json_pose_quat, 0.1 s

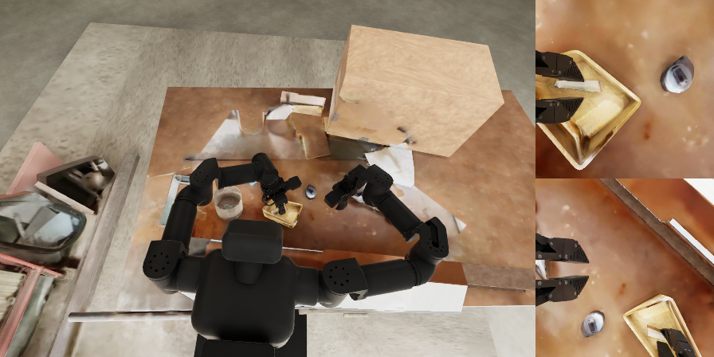R 408 -338 161, 0 0 -100, 73 69 0, 21. L 417 -91 50, 6 -10 -99, -88 -47 -1, 27. Camera -150 -45 1297, 51 2 -86, 8 -100 2
{"right": {"position": [0.408, -0.338, 0.161], "rotation": [0.002, -0.396, -0.918, 0.000], "gripper": 0.021}, "left": {"position": [0.417, -0.091, 0.050], "rotation": [0.027, 0.855, -0.515, 0.052], "gripper": 0.027}}

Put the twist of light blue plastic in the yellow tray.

{"right": {"position": [0.408, -0.337, 0.161], "rotation": [0.003, -0.397, -0.918, 0.001], "gripper": 0.022}, "left": {"position": [0.423, -0.088, 0.091], "rotation": [0.020, 0.855, -0.516, 0.059]}}
